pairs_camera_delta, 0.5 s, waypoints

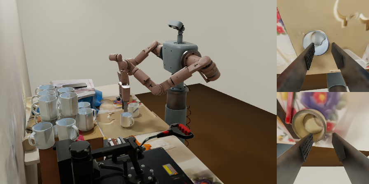R -111 -8 2274, 16 90 41, -46 -30 83, 43. L -97 121 1785, 0 94 34, -30 -32 90, 40. Camera 858, 0 -94 -34

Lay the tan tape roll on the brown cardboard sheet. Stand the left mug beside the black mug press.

R: position x=-13 y=+42 z=+19 rotation rx=-0.2 ry=+0.0 rz=+0.4 grip=+1 | L: position x=-2 y=+40 z=+30 rotation rx=+0.3 ry=+0.2 rz=+0.1 grip=-1
